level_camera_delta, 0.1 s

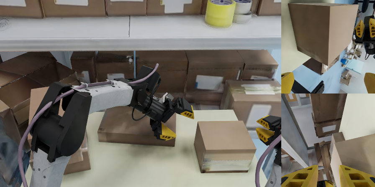R 394 595 625, -55 24 80, 4 96 -27, 25. L 130 575 606, 83 55 -7, 56 -83 4, 86. Camera 740, 0 60 80, 100 0 0

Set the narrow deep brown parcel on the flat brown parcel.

R498483499501498499501 L475486502507498504499
